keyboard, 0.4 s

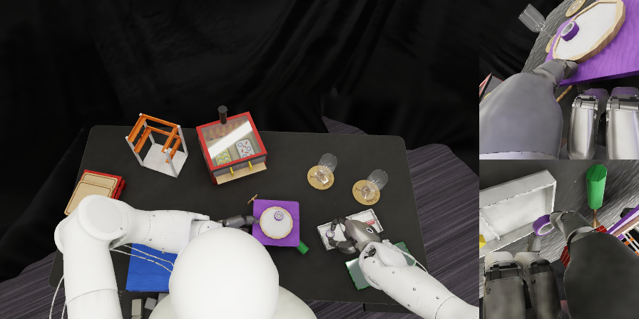R 286 1123 308, -50 85 13, -42 -10 -90, 24, tips -48 -82 198, -46 -113 196, -28 -76 99, -8 -78 93, 10 -84 81. L 49 1088 342, 97 7 21, -6 100 -6, 4, tips -37 93 193, -37 104 193, -19 77 101, 2 79 94, 20 86 84. Camera 1165, -1 89 46, 100 1 0

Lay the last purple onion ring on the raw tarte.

R> a11 r10 w3 q2 x24 L> x4
